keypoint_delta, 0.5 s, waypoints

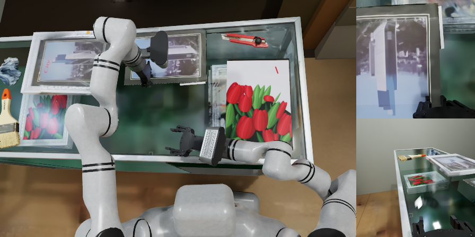R -142 813 140, -88 42 22, 25 0 97, 57. L -226 833 358, 0 100 6, -2 6 -100, 25. Camera 849, -15 96 25, 99 15 0

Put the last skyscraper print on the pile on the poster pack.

R504490532485467528519517516 L499504495500501503500501494
